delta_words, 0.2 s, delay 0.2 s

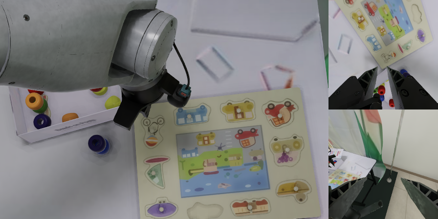R 409 531 185, -29 58 76, 94 0 35, 78. L -124 769 237, -5 100 -1, -44 -3 -90, 21. Camera 858, -12 95 28, 99 12 0

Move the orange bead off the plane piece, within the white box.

L left 48 up 3 away 5 tipnear 1 cw 10 tipleft 2 open 1
